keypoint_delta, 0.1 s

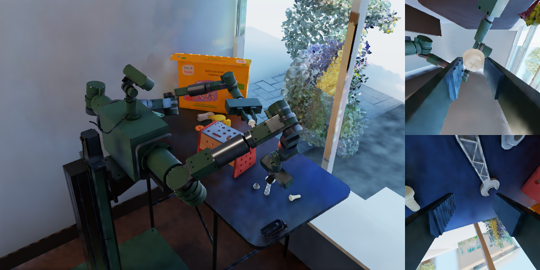R 334 1227 1440, 18 83 52, -63 -31 71, 56. L 211 972 1537, 22 1 -97, 97 8 22, 30. Camera 1287, 0 56 83, 100 0 0

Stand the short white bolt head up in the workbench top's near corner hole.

R515503481519505429535533459 L500500500471498493530503506
